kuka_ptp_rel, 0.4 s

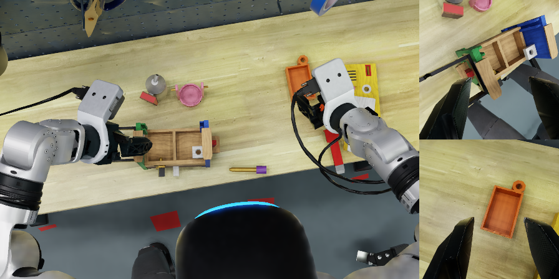R joints -36 -51 43 14 62 21 -1, 331 -168 72, 64 29 -71, 36 -93 -5, 46. L joints -54 63 -30 4 -80 76 -14, 263 136 145, 11 -52 -85, -43 -79 43, 55. Camera 103 32 1029, 17 -2 -99, -11 -99 0

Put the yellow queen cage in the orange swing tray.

R: PTP_REL {A1 -1.55, A2 0.29, A3 -3.17, A4 5.85, A5 7.42, A6 7.31, A7 -7.01}
R: GRIP(46.1)
L: PTP_REL {A1 -9.96, A2 -13.55, A3 -9.53, A4 10.63, A5 12.30, A6 -0.67, A7 6.05}
L: GRIP(55.2)
